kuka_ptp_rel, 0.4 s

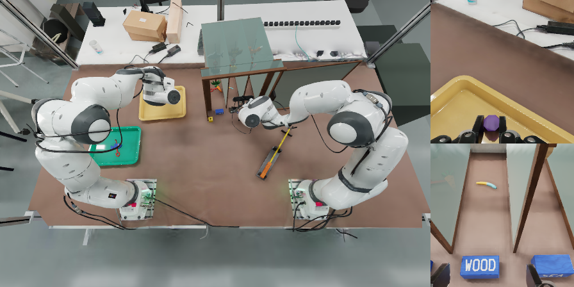R joints 21 29 19 -116 -101 151 120, 546 -121 82, 66 7 -75, 11 -99 1, 80. L joints -12 24 -8 -119 84 136 -129, 653 407 134, 60 49 -63, 64 -77 1, 17. Camera -33 28 1051, 32 1 -95, -1 -100 -2

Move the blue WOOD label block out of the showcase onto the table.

R: PTP_REL {A1 0.08, A2 1.85, A3 -0.27, A4 1.39, A5 -1.13, A6 -0.04, A7 0.63}
R: GRIP(80.0)
L: GRIP(0.0)
